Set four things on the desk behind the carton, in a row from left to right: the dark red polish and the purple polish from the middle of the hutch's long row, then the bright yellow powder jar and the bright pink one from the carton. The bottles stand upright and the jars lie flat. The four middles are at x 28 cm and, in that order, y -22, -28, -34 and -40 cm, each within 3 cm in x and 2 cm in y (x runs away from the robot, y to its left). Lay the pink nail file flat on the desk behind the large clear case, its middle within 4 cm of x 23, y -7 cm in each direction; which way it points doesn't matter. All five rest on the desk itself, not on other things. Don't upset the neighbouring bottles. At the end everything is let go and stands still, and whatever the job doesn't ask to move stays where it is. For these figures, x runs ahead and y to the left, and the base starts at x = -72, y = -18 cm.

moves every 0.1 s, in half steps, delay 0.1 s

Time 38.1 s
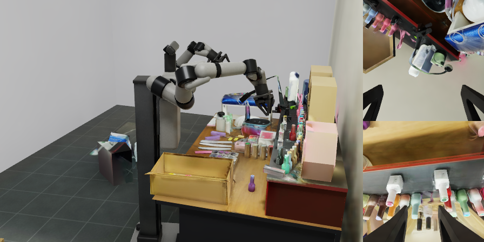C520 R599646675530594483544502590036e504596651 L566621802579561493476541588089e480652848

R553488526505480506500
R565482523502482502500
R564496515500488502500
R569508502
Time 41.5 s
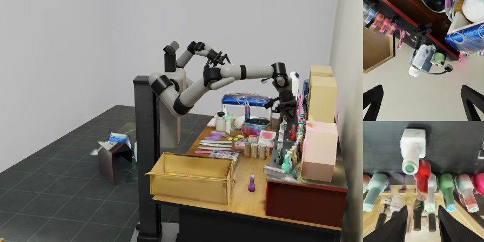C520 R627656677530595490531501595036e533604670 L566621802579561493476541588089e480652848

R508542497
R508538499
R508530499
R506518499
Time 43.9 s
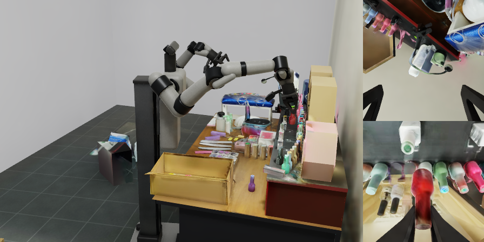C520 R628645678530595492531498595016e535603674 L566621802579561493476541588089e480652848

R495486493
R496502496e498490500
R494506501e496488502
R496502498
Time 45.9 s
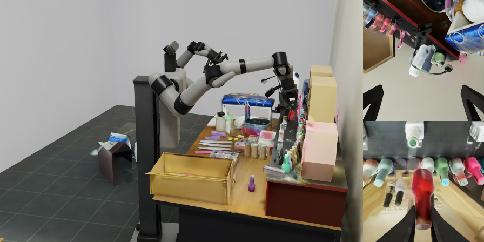C520 R627641677530595490532499595016e535602674 L566621802579561493476541588089e480652848

Re496486502
Re496486502
Re496486502
Re496486502
R479498492500504500500
R460498484500510500500
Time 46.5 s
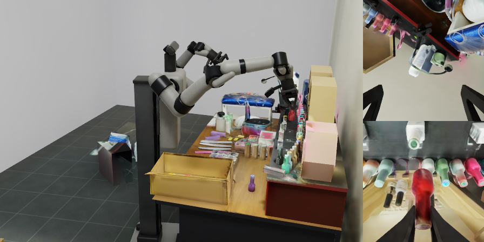C520 R626641677529595490531500595016e534602673 L566621802579561493476541588089e480652848

R442498470500516500500
R435492463500520498500
R434490469500518498500
R436494469500518498500
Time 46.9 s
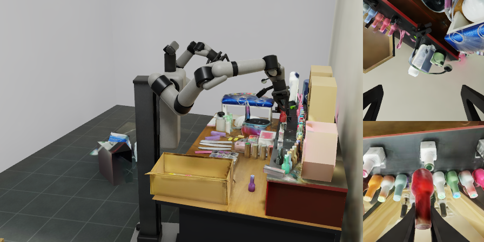C520 R615642674527595487540501592016e522601660 L566621802579561493476541588089e480652848

R434498467500520498500
R432502467500520498500
R457500477500512498500
R465512476502514498500
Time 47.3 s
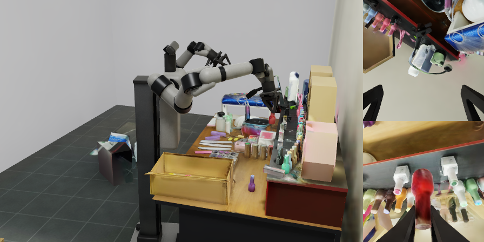C520 R602642668525595484551501586016e508604650 L566621802579561493476541588089e480652848

R458528468500520498500e448522470
R448540464500520498500e440532467
R467524472500514498500
R477528474500514498500
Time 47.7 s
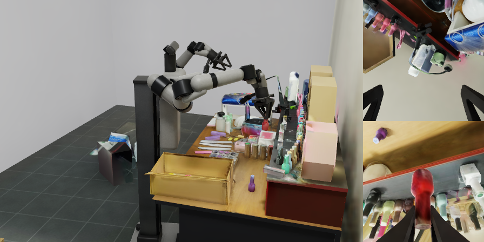C520 R593648662524595481560501580016e499610644 L566621802579561493476541588089e480652848

R478544468500516498500
R472560465500518500500
R479548474500514502500
R482544480500512500500
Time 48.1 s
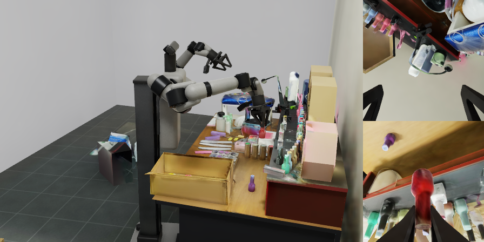C520 R589656655522595478569500573016e493618641 L566621802579561493476541588089e480652848

R481550474500514498500
R474564469502516500500
R482550480502512502500
R486550485500508500500
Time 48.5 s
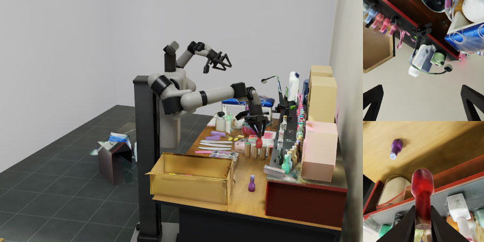C520 R585666650520595477575500566016e489625640 L566621802579561493476541588089e480652848

R488560485500508500500
R484574486502510500500
R489578491502508500500
R492580499
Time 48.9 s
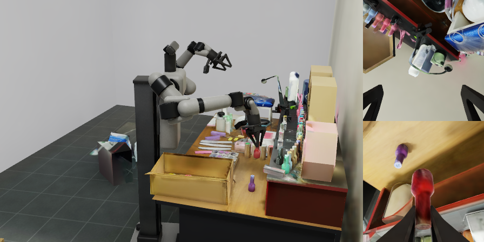C520 R583676646519595474579501561016e486631639 L566621802579561493476541588089e480652848

R494570503
R498570504
R500570504
R497562506
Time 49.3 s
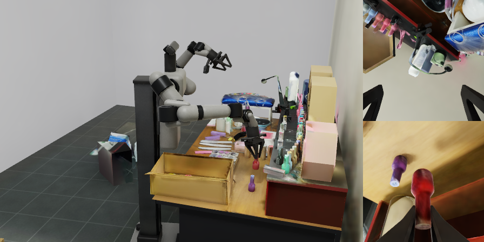C520 R582690645519595475580500560016e485633639 L566621802579561493476541588089e480652848

R499550506e509486495
R501542506e513482494
R509520507
R520502502497500492500
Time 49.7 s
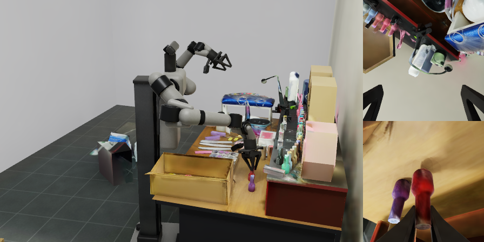C520 R580703646516596476580502560016e486633639 L566621802579561493476541588089e480652848

R506512501
R502516502
R498520502
R500520502
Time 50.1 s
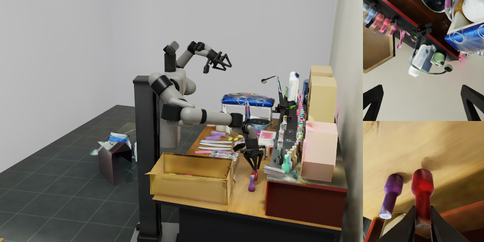C520 R582703646518595475579501561016e488631639 L566621802579561493476541588089e480652848

R502520500
R502520498
R500516498
R500508498e504486498
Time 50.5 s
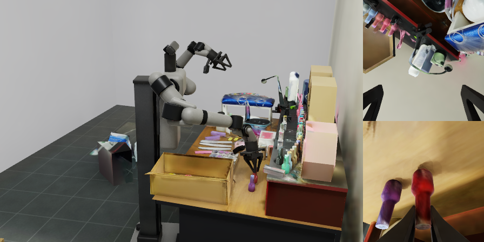C520 R582706646518595475579501561016e489631639 L566621802579561493476541588089e480652848

R502504498e504486498
R506494503
R507494507
R505498507
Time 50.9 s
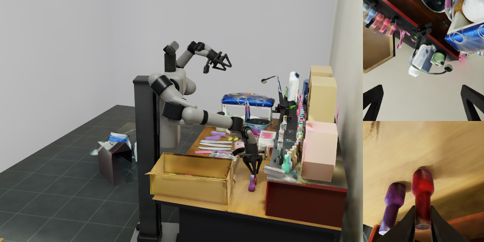C520 R581708645517595475580502560017e490630639 L566621802579561493476541588089e480652848

R505498506
R505498506
R505498506
R505498506
R505498506
R503500506
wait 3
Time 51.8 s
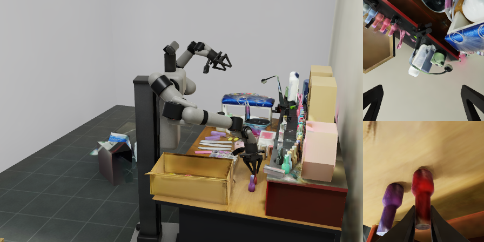C520 R581708646517595475580501560017e490630639 L566621802579561493476541588089e480652848

hold
R500498500500500498521
R500498500500500498521
R500500500502500500513
hold
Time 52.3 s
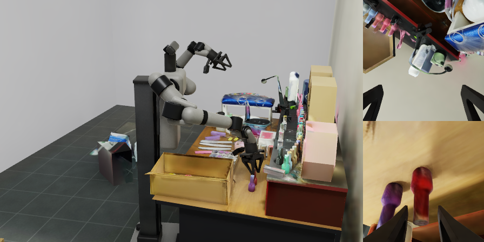C520 R582708646518595474580501561035e489630639 L566621802579561493476541588089e480652848

hold
hold
R494482503
R493462507
R493432513
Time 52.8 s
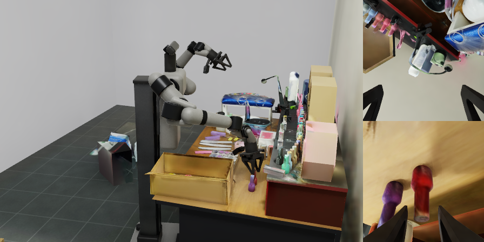C520 R581706646518595475580500560036e488631639 L566621802579561493476541588089e480652848

R492414515
R493398513
R493392513
R480406536503490506514
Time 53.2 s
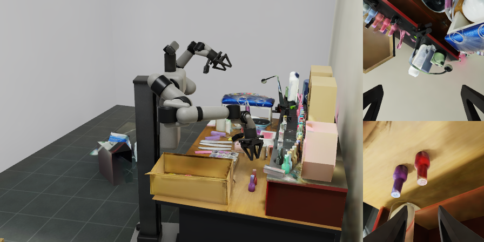C520 R580688648518595475580500560036e483634639 L566621802579561493476541588089e480652848

R466422558503480510514
R460462569505476511508
R461490565505478511500
R461504561506478513500
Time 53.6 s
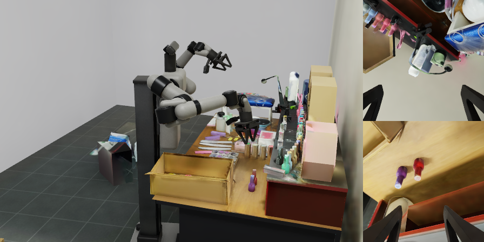C520 R574675660515597480572503569048e482634639 L566621802579561493476541588089e480652848

R463508561506478513500
R463508561504478514500
R463510561504478514500
R463510561503476512500
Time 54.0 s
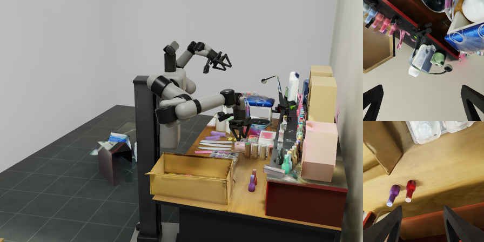C520 R567677673509599487561504579049e483633639 L566621802579561493476541588089e480652848

R461512561504476514500
R459512563504478514500
R463512563506478513500
R463512565506476513500
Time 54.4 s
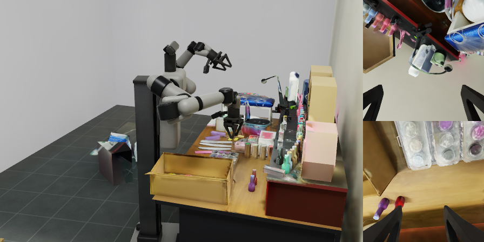C520 R560679685503600491548506587049e485629639 L566621802579561493476541588089e480652848

R463512561506476513500e521482510
R459510561504476514500e523490511
R453524568508478519500
R449532564506478521500
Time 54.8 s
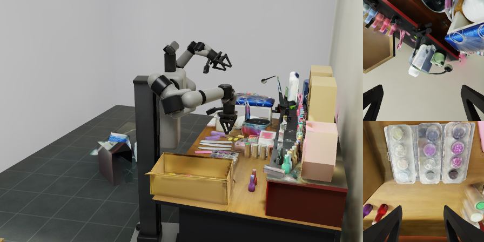C520 R554679698497600495534506594049e490623640 L566621802579561493476541588089e480652848

R459516561506476513500
R459512563506476513500
R461510561504476514500
R460518559503478512500
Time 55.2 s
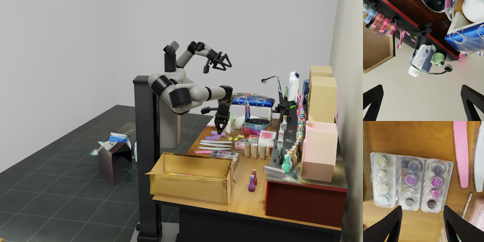C520 R545683711487599499519504598049e498616643 L566621802579561493476541588089e480652848

R460526559503478512500e551482526
R456532559504480514500e556490530
R472522535503488510500
R483528528501494506500
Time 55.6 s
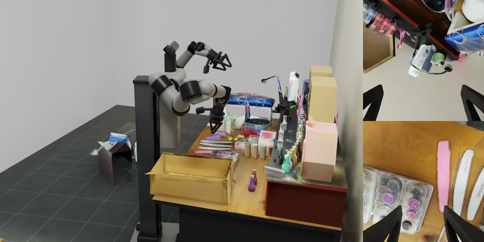C520 R538688722480598499503502600049e508612648 L566621802579561493476541588089e480652848

R482542536502494504500
R472554539501492506500
R481536524500494504500
R488532515e531490523
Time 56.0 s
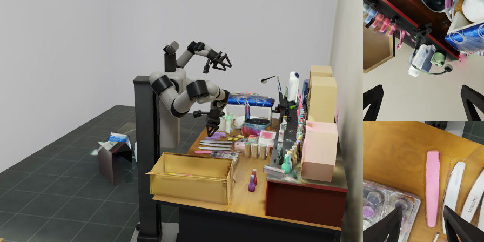C520 R533695729477597499499501600049e516612653 L566621802579561493476541588089e480652848

R494536515e529486523
R489538509
R487530508
R487526508
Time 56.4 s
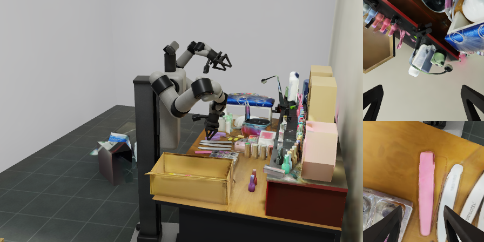C520 R533701732478598500498500600049e521611656 L566621802579561493476541588089e480652848

R491518505e518486518
R492516503e518480520
R496516498
R496516500
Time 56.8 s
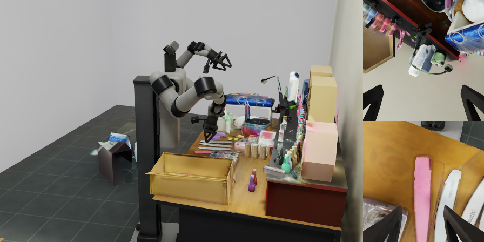C520 R531704734477597500498499600049e524610659 L566621802579561493476541588089e480652848

R494516501
R492518503
R494514501e512494513
R496508498e509490511
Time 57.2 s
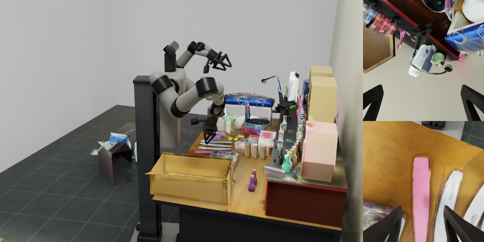C520 R531707735477597500498500600049e525611660 L566621802579561493476541588089e480652848

R500502496
hold
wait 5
R491518493500500502500
R483536490
